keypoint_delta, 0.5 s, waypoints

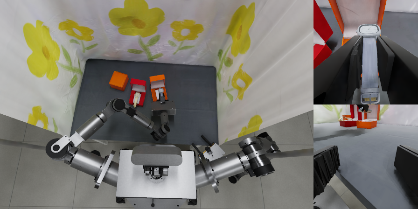R 264 1279 155, -62 14 77, 78 0 63, 72. L 27 1200 435, -6 55 83, 100 1 7, 16. Camera 1301, 0 95 30, 100 0 0

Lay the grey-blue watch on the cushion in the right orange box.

R500500500501500500501500500 L497530519477500500489500495
